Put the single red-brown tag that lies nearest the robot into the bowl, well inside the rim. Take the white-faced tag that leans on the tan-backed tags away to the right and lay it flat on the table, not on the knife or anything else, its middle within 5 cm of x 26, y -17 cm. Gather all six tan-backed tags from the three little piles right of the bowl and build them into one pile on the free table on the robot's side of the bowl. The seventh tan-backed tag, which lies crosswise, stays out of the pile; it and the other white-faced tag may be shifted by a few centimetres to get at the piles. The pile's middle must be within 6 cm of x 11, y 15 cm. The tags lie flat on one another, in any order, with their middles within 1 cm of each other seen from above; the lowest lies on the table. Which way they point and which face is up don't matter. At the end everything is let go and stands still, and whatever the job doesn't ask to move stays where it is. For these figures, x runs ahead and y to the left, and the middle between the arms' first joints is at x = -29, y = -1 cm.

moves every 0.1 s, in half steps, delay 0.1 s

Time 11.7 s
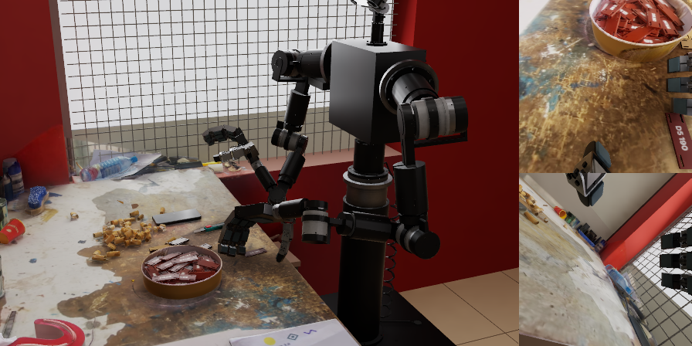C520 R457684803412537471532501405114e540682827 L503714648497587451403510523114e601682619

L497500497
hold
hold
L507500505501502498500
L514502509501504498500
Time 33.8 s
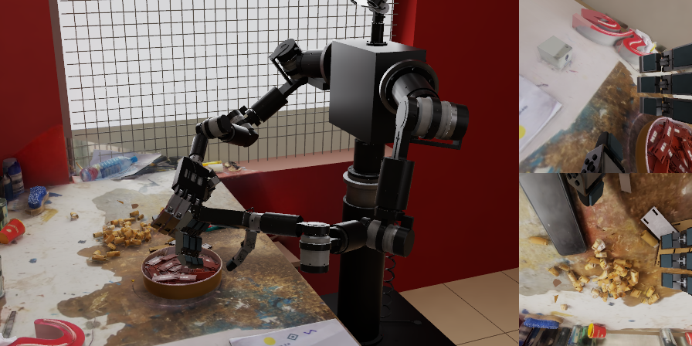C520 R437705705448574542559496580114e488666803 L473685582488592462403482487058e573674605

hold
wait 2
R502508501e504502501
R506520500e509508503
R508524501e511508504
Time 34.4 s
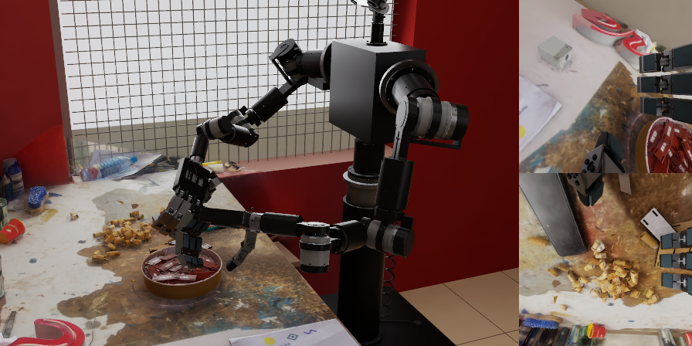C520 R436706705448574541560497580114e489667803 L473685582488592462403482487058e573674605

R506514502e506504502
R502504501
hold
hold
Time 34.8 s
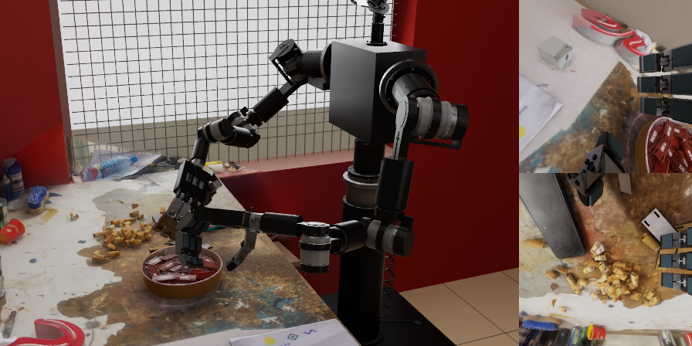C520 R436707705447574541560498580114e490668804 L473685582488592462403482487058e573674605

hold
R507502511
R513504522
R510506519
R507504517
R510504520
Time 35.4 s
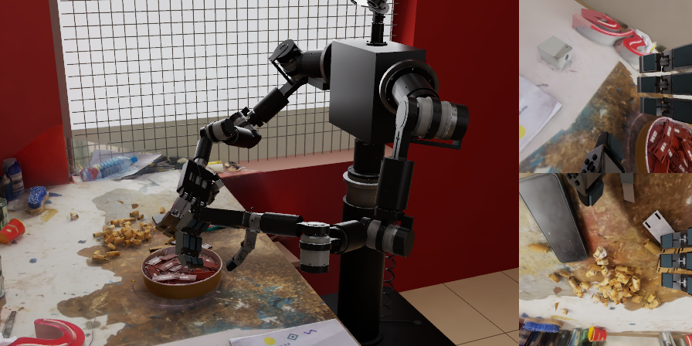C520 R439708708447575541559498580114e491669807 L473685582488592462403482487058e573674605

R509506516
R507506515
R507506515
R507506515
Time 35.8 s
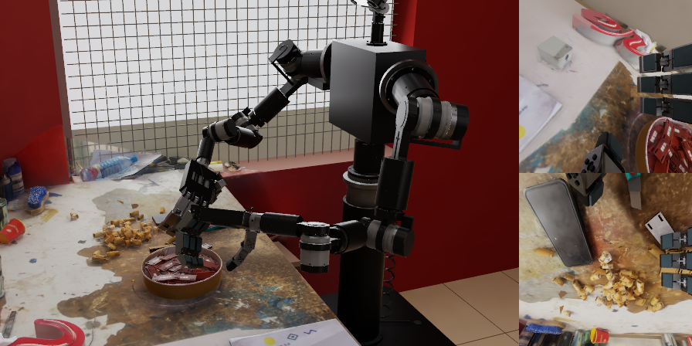C520 R441709712447574541559497581114e492670810 L473685582488592462403482487058e573674605

R505504510
R502502505
hold
R500488500
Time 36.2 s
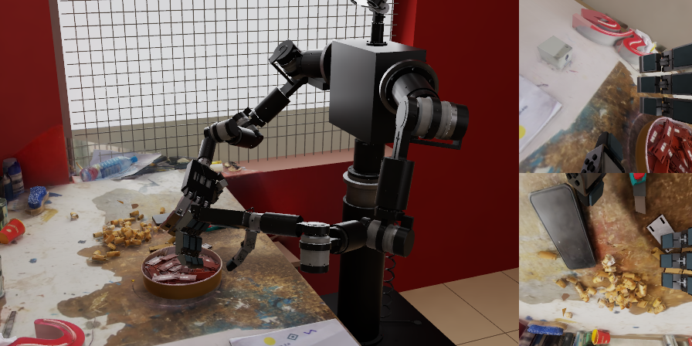C520 R442709713447574541559498581114e493671812 L473685582488592462403482487058e573674605

R500474500
R511468500
R520466497
R513482498
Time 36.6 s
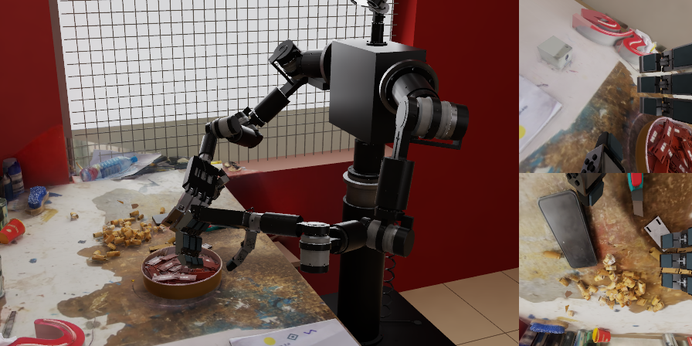C520 R444704713448574542560497580114e493670812 L473685582488592462403482487058e573674605

R502496501
hold
hold
R502514501e506504502
R502542505e516510510
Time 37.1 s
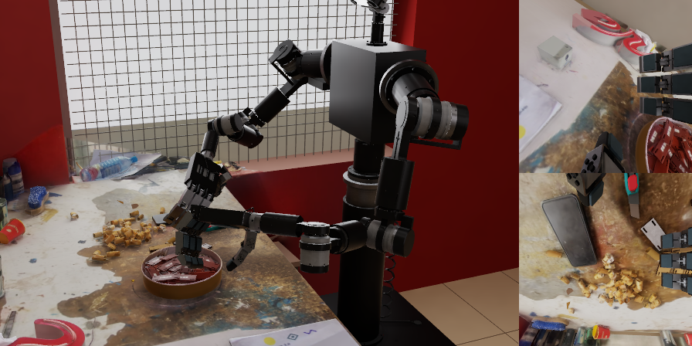C520 R444704713447574541559497580114e493671812 L473685582488592462403482487058e573674605

R504548508e517510511
R503524503e509506505
R502506501
hold
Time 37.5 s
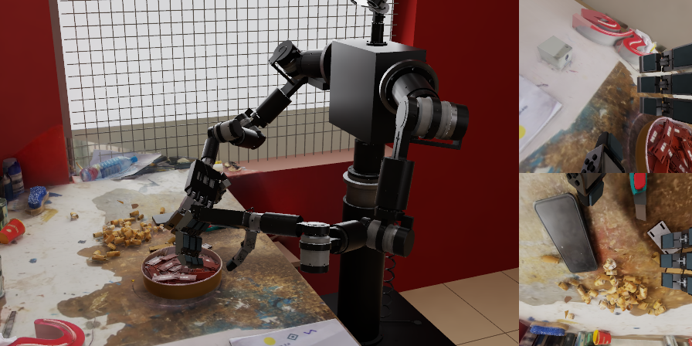C520 R444709714447574541560498580114e495672814 L473685582488592462403482487058e573674605

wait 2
R494500511
R490500522
R488500528
R491502518
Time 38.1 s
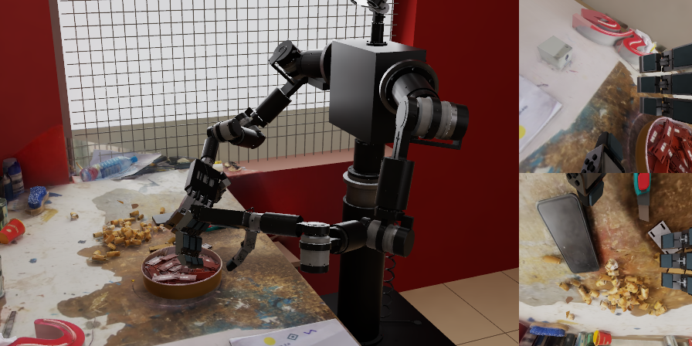C520 R443709717447575541559498581114e495672816 L473686582488592462403482487058e573674605

R492502516
R492500523
R492500529
R494502521
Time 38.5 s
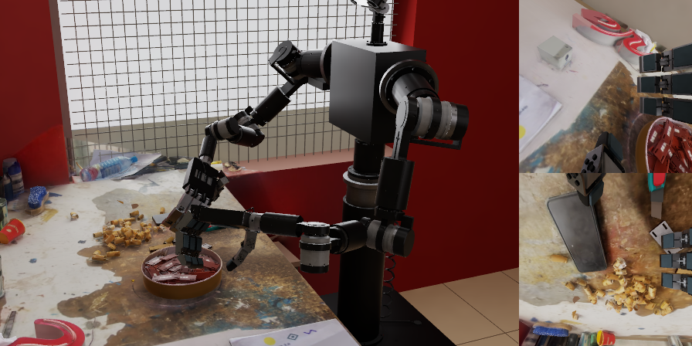C520 R441709721447574541559498580114e494671820 L473686582488592462403482487058e573674605

R492502521
R491500524
R490500528
R492500521
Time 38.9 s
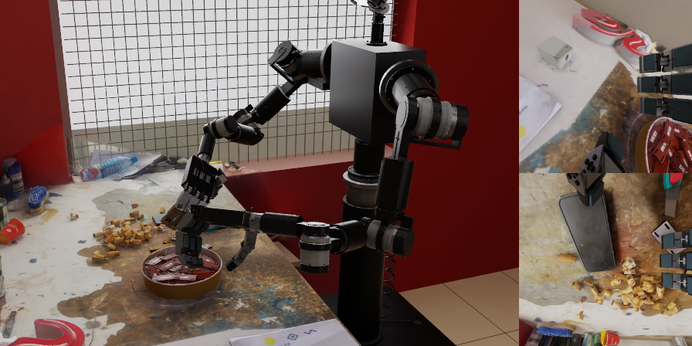C520 R440709726448575541560498580114e494671824 L473686582488592462403482487058e573674605

R495500519
R498502523
R498502518
R498502516
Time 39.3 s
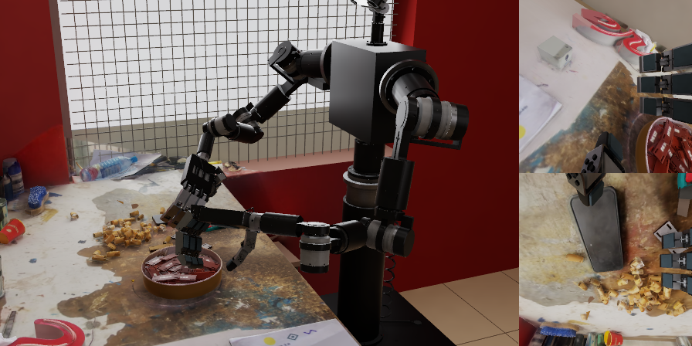C520 R439710730447574541559498580114e493670828 L473686582488592462403482487058e573674605

R498500518
R498500518
R497500514
R500500506
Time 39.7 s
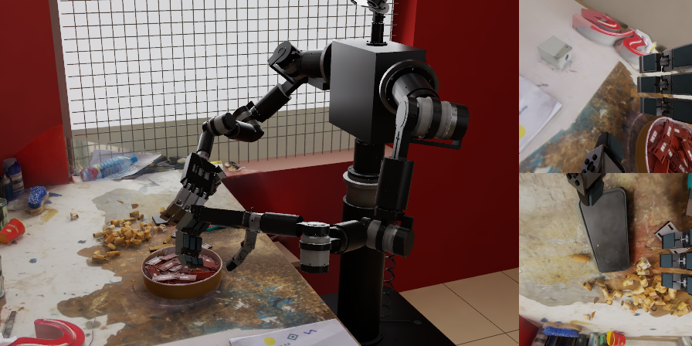C520 R438710733447574541559498580114e493670830 L473686582488592462403482487058e573674605

hold
R500474500
R500444500
R498462499
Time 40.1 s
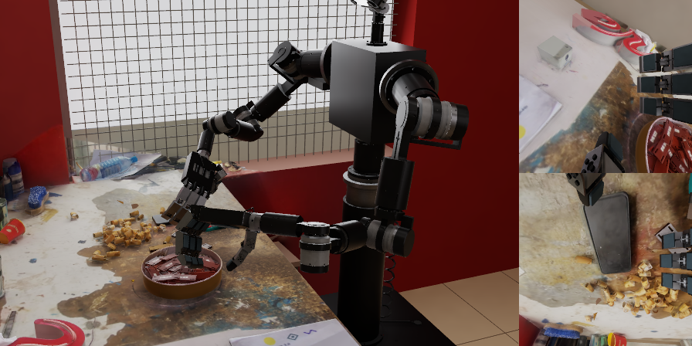C520 R440705734448575542559496581114e493669830 L473686582488592462403482487058e573674605

R496488501
hold
hold
hold
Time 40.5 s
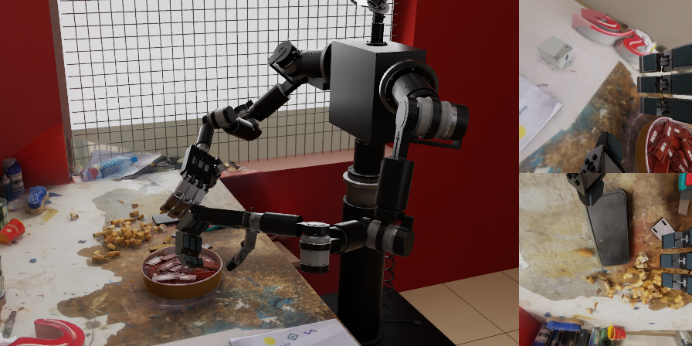C520 R439703733447575541559497580114e491669828 L473686582488592462403482487058e573674605

hold
R497502490499502497500e500502489
R490504462496506494500e499504461
R484506428491510488500e497506427
R484506398488512485500e498504399
R494506381490510481500e500496383
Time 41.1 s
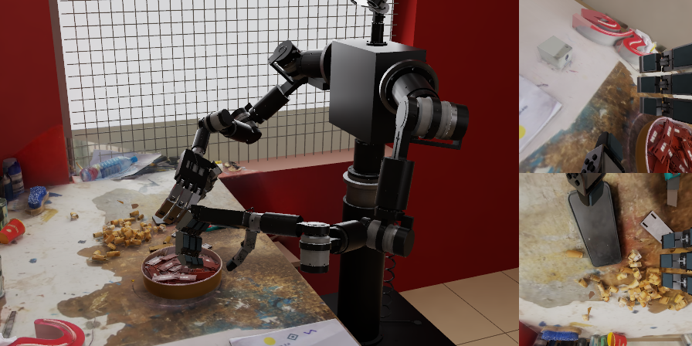C520 R436705721457580541564496576114e491669817 L473686582488592462403482487058e573674605

R509504376492506482500e503488380
R521502384495504485500e508482390
R525500407498502489500e508480414
R519498441499500491500e505486446
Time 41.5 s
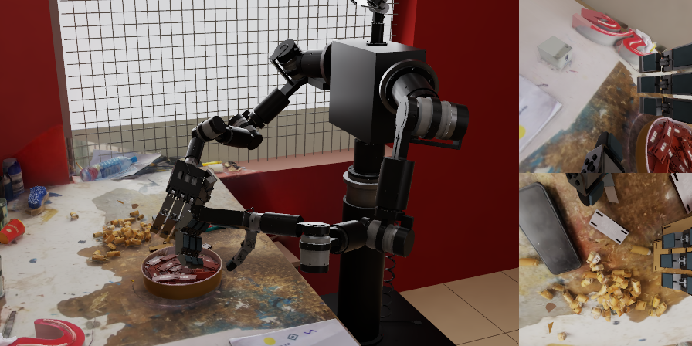C520 R439706698468586539566491574114e492667797 L473686582488592462403482487058e573674605

R507498475e502494477
R502500494
hold
hold
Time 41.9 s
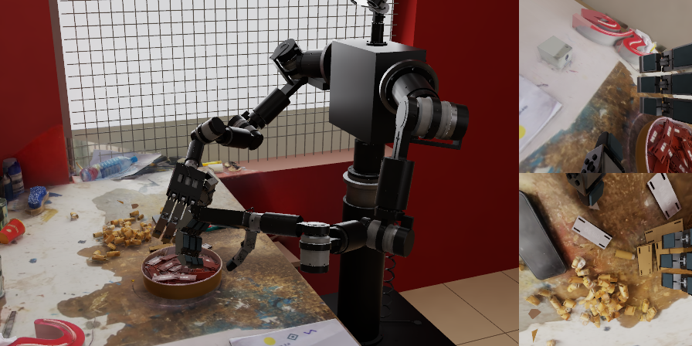C520 R440706695470587539566490574114e493666792 L473686582488592462403482487058e573674605

hold
R498512499e501502503
R496538499e502504505
R496544501e502504505
R499522502e501502504
R500504500
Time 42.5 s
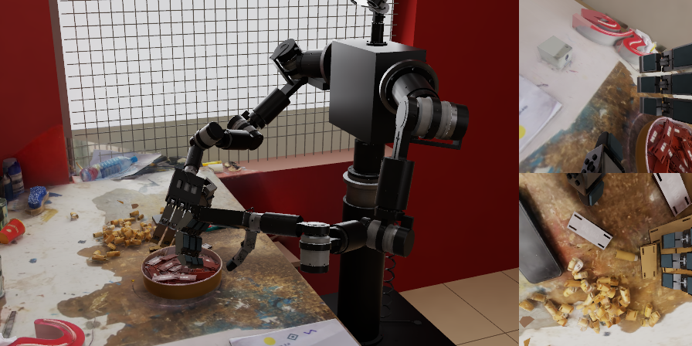C520 R439712694469587538566491574114e493666792 L473686582488592462403482487058e573674605

hold
hold
hold
R509502503
R519502507
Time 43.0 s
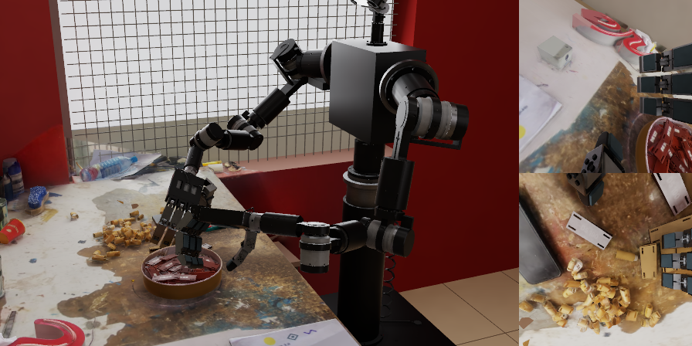C520 R440711694469587538566491574114e493666793 L473686582488592462403482487058e573674605

R521500508
R518502509
R517502506
R511502504
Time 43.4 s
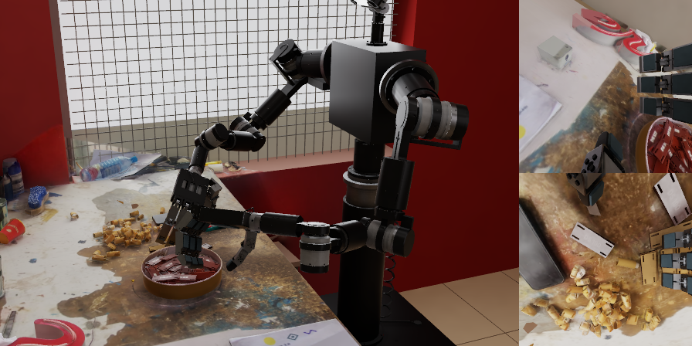C520 R444712696469587539566491574114e495668795 L473686582488592462403482487058e573674605

R504500501
R502500501
R502488501
R500474500
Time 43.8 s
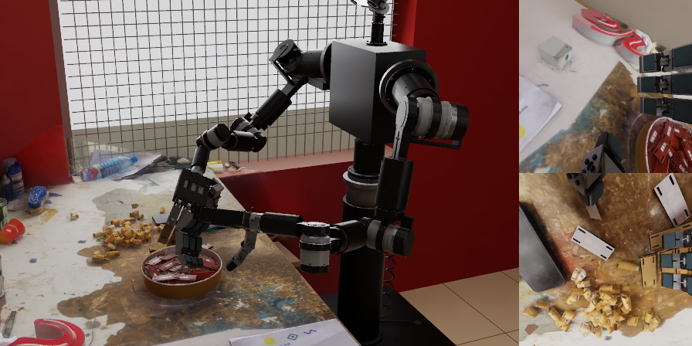C520 R445712696469587539566490574114e495668795 L473686582488592462403482487058e573674605

R492468497
R484466496
R490478498
R496492499
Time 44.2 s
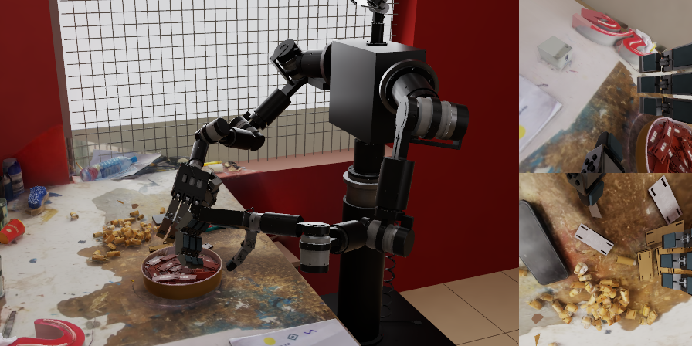C520 R443705696469587539566490574114e494667794 L473686582488592462403482487058e573674605

hold
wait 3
R500516500e503504503
R498542499e504506508
R496546501e504506508
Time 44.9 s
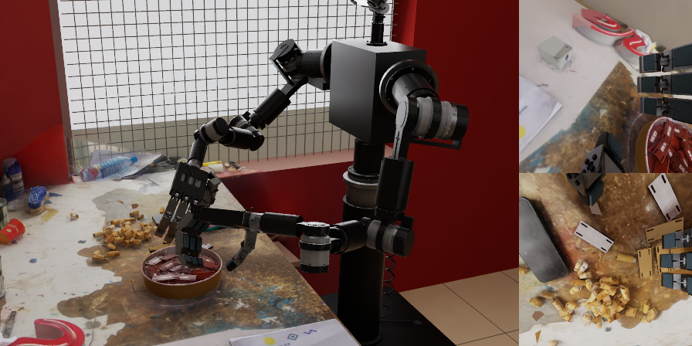C520 R442709696469587539566490574114e494667794 L473686582488592462403482487058e573674605

R499524502e502504505
R500504500
hold
hold
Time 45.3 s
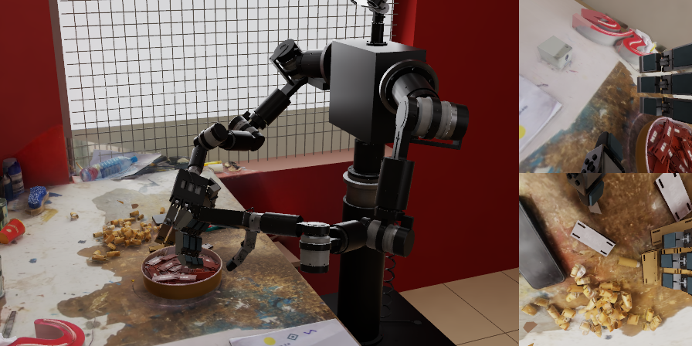C520 R442712696469587539566490574114e494668795 L473686582488592462403482487058e573674605

hold
R500502500e501502503
R500506500e501502504
R500506500e501502504
R500504500e501502503
hold
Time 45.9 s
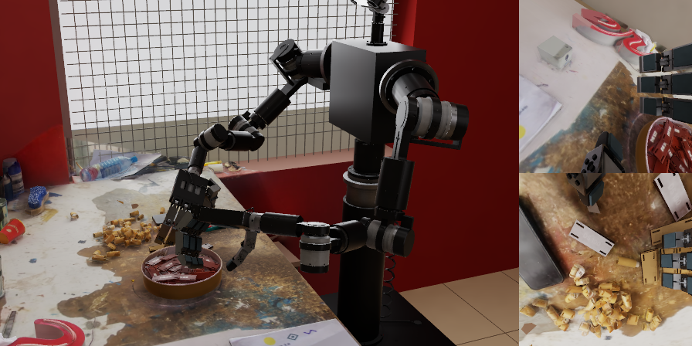C520 R442712695470587538566491574114e494668795 L473686582488592462403482487058e573674605

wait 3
R509502499
R516500497
R520500492
R523502489
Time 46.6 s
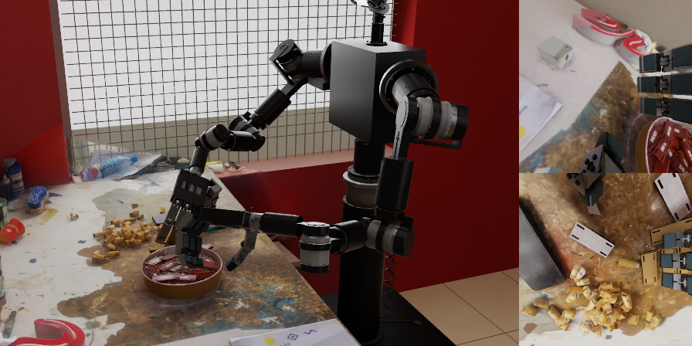C520 R444712695469587539567491574114e495668795 L473686582488592462403482487058e573674605

R519502490
R516502491
R515502488
R516502486
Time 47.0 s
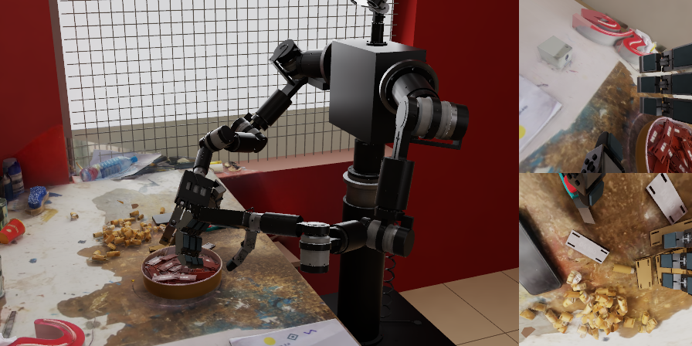C520 R447712693469587539567491574114e497669794 L473686582488592462403482487058e573674605

R515502488
R511500493
R505500498
hold
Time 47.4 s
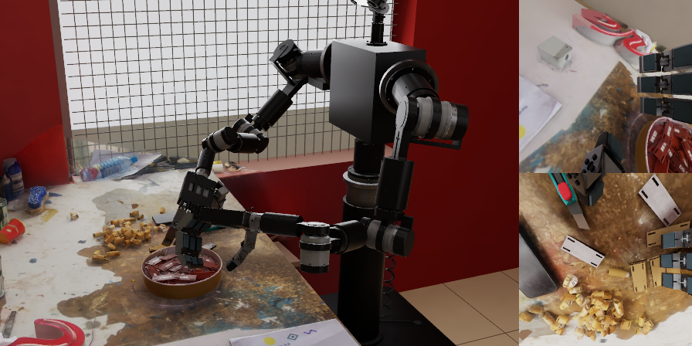C520 R449713692469587539567491574114e498669793 L473686582488592462403482487058e573674605

R503474499
R503444499
R500464500
R496488501
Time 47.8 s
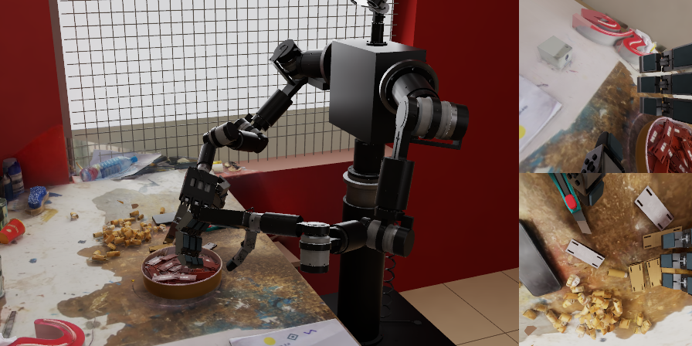C520 R450706691470587538566491574114e497669792 L473686582488592462403482487058e573674605

hold
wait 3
R485502499e495496496
R445504499501504503500e478480485
R402504501502510501500e456462475
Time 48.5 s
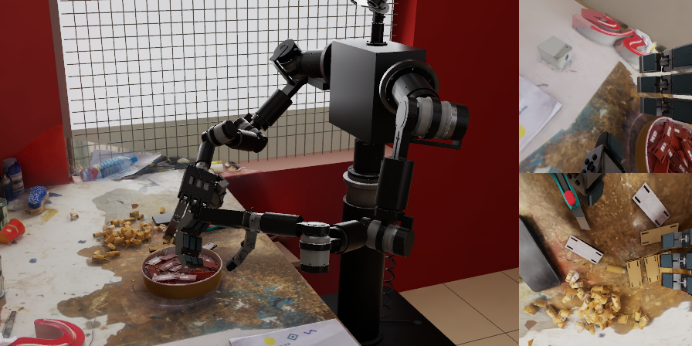C520 R446708691469586540567489574114e494666790 L473686582488592462403482487058e573674605

R373496503500514500500e443448471
R371488509498514499500e443442471
R392484512496514499500e453448477
R433486508498510499500e471466487
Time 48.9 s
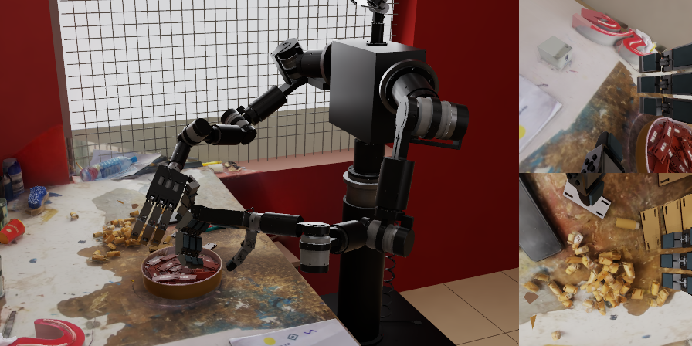C520 R420707694473586543574490567114e485657785 L473686582488592462403482487058e573674605

R476492502e487486495
R494498500
hold
hold
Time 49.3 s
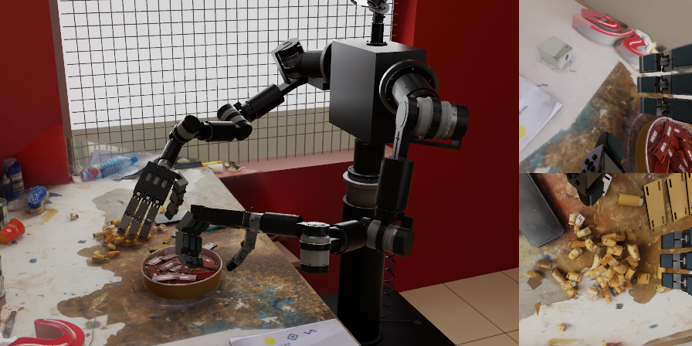C520 R416706694474586543575490565114e482654784 L473686582488592462403482487058e573674605

hold
hold
R503516497e499502504
R507546492e498504506
R506552496e499504504
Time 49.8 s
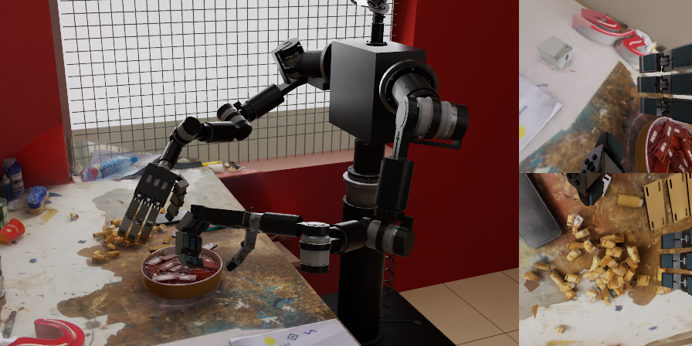C520 R417709693473586543575490566114e482654785 L473686582488592462403482487058e573674605

R503526499e499502502
R501518503
R501508503
hold
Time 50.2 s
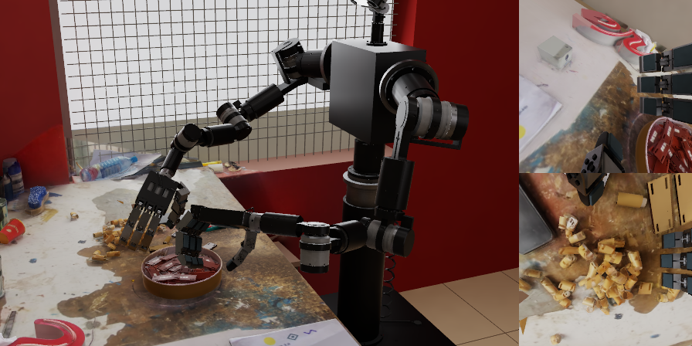C520 R417713693474586543575491565114e482654785 L473686582488592462403482487058e573674605

hold
R505504504
R510504508
R512504513500488500500
R511504517500476500500
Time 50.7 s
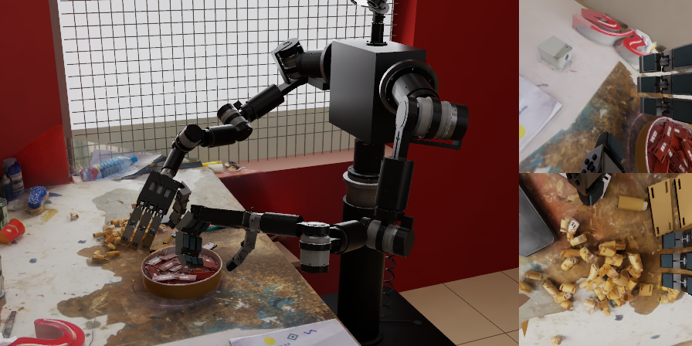C520 R418713694470586542573492568114e482655786 L473686582488592462403482487058e573674605

R509500510499484497500
R509500510499482496500
R509502512501474498500
R508500507499484497500
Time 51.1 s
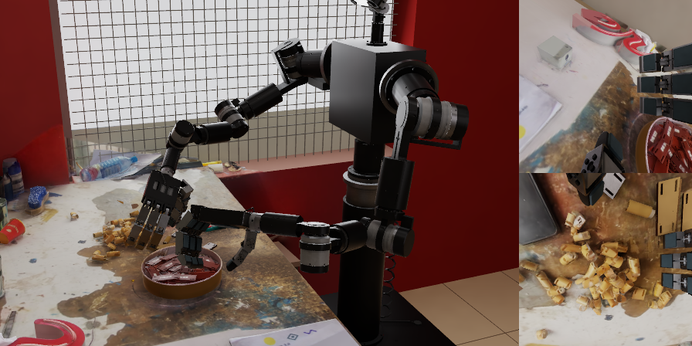C520 R420713696464586536560492579114e478652787 L473686582488592462403482487058e573674605

R509498505499484497500
R510500508501478498500
R509498505501482498500
R509500503501488498500
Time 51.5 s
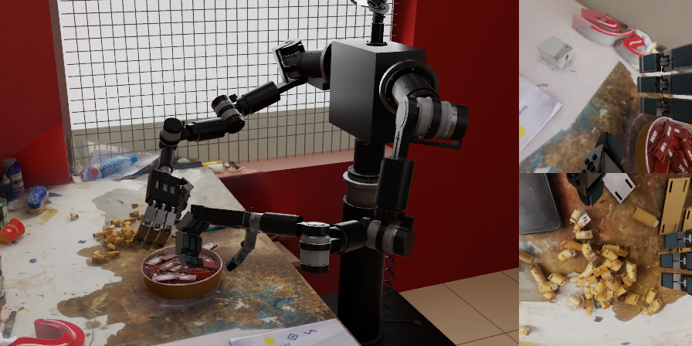C520 R421713698461586532550491586114e475647785 L473686582488592462403482487058e573674605

R511500506501490498500
R511500506501490498500
R509502505500490500500e498482482
R508500503500492500500
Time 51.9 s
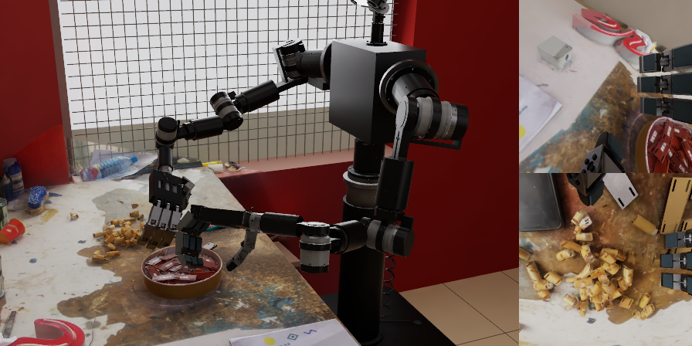C520 R422713699458586528543491590114e474644783 L473686582488592462403482487058e573674605

R508502503
R508500503
R507502505
R507504505
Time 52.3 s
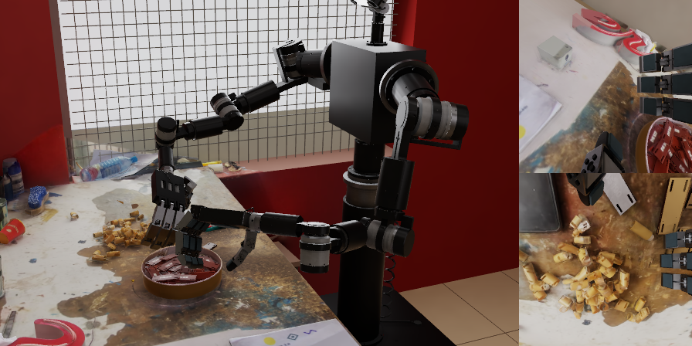C520 R424713699458586528541491591114e475644782 L473686582488592462403482487058e573674605

R503502503
R504500501
R506500502
R505502504
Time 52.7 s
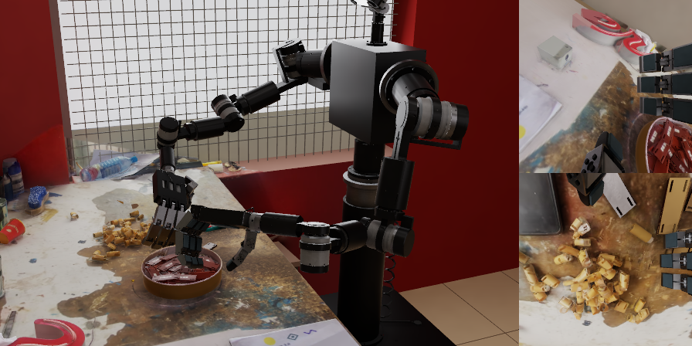C520 R425713699458586528541491591114e475646784 L473686582488592462403482487058e573674605

R505502504501498498500
R503502503e501500498
R506500502
R506500502
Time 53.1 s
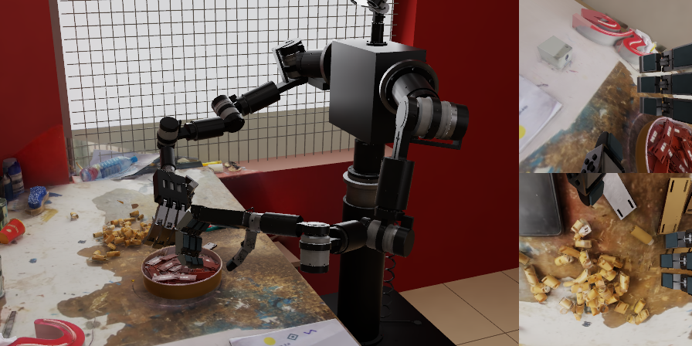C520 R426713699458587527541491591114e476647785 L473686582488592462403482487058e573674605

R506502502
hold
hold
hold
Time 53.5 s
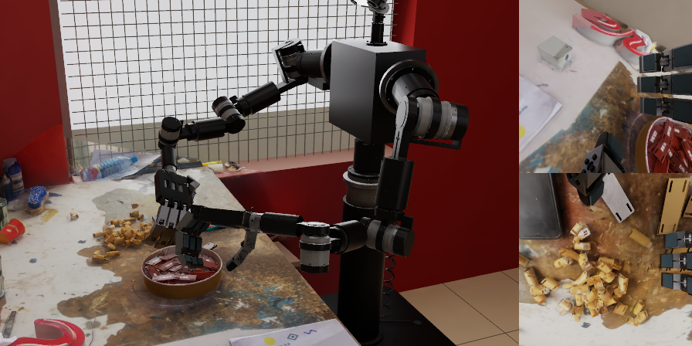C520 R426713700458587527540491591114e476649786 L473686582488592462403482487058e573674605

hold
R511500506
R521500512500498500500
R526504516
R517504511
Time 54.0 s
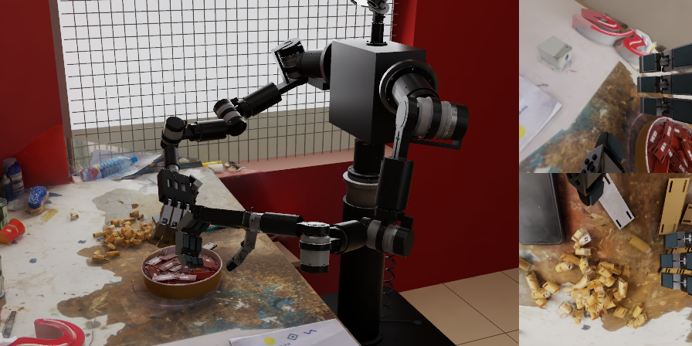C520 R430713701458587527540491591114e478652789 L473686582488592462403482487058e573674605

R517504511
R523500513
R527502514
R521502512
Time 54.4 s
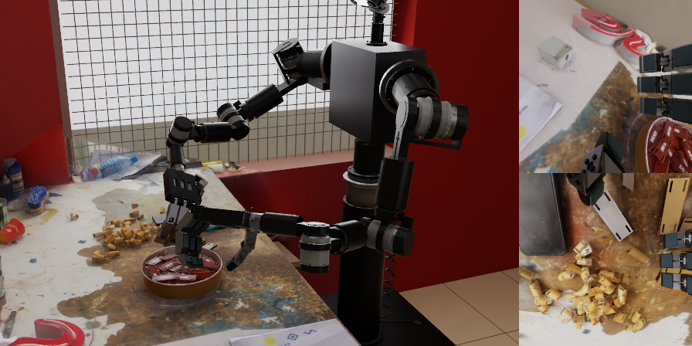C520 R435713704458587527540491591114e481657794 L473686582488592462403482487058e573674605

R521502512
R523502513
R525502513
R523502513500502500500
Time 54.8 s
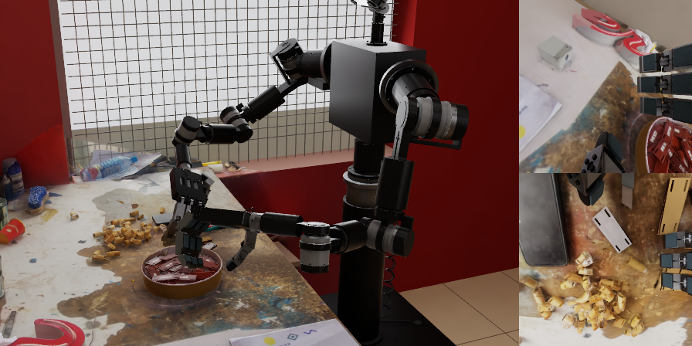C520 R440713706458587527540491591114e484662799 L473686582488592462403482487058e573674605

R523502513e524522517
R525502513
R528502512
R524502511500502500500
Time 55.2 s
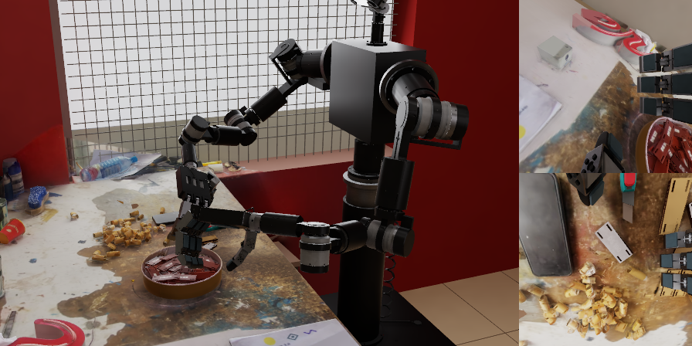C520 R445713708459587527540491591114e488666803 L473686582488592462403482487058e573674605

R524502511
R525502513
R527502514
R522502510
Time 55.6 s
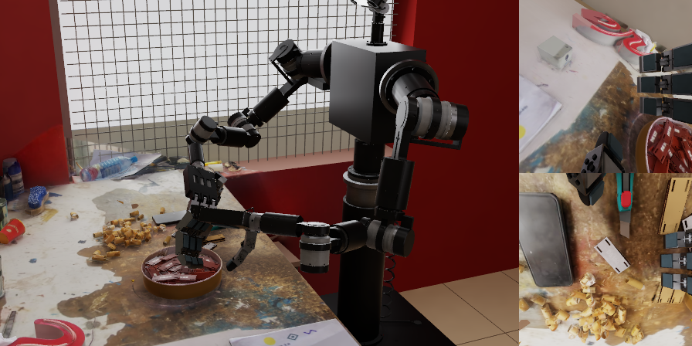C520 R450713711459587527541491591114e491669807 L473686582488592462403482487058e573674605

R524500511
R526500511500502500500
R528502512
R524502511
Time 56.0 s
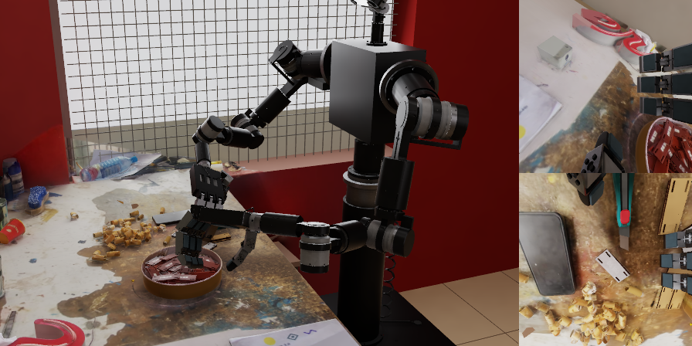C520 R455713713459587528542491590114e494671811 L473686582488592462403482487058e573674605

R523502513
R524502511
R526502511502502501500
R524500511
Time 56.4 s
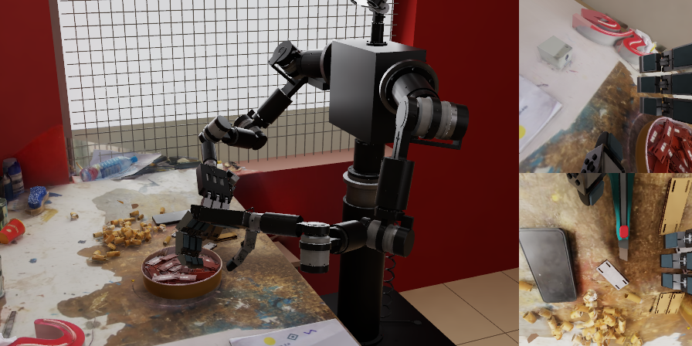C520 R460713715459587528543491590114e498673814 L473686582488592462403482487058e573674605

R524500511
R526500511
R528502512
R524502511
